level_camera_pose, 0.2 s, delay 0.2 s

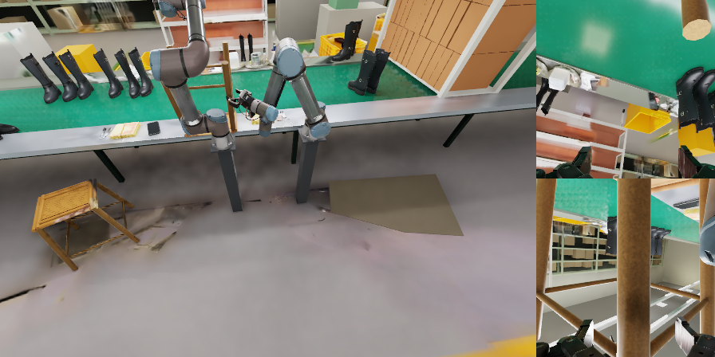R -232 606 1232, -81 -13 57, -58 8 -81, 84. L -585 252 1579, -31 57 76, -88 13 -45, 87. Camera 906, -1 74 67, 100 2 0
R442651558419487557442508419084 L354563645469557576412513455087

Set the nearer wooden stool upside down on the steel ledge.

R449653553416487553446508416083 L354563645469557576411513455087
